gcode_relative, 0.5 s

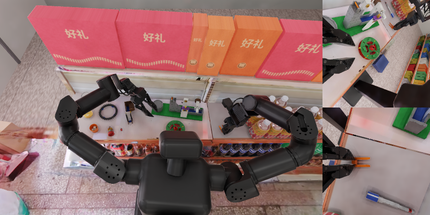R 348 -328 19, 0 0 -100, 36 -93 0, 9. L 383 126 130, -27 -63 -73, -81 56 -18, 32. Camera -167 46 1088, 53 3 -85, 8 -100 1

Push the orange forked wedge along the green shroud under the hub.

T1 G91 G1 X0.6 Y-0.6 Z22.7 A0.0 B0.0 C0.0 S0.0
T2 G91 G1 X0.0 Y0.0 Z0.0 A0.0 B0.0 C0.0 S32.8
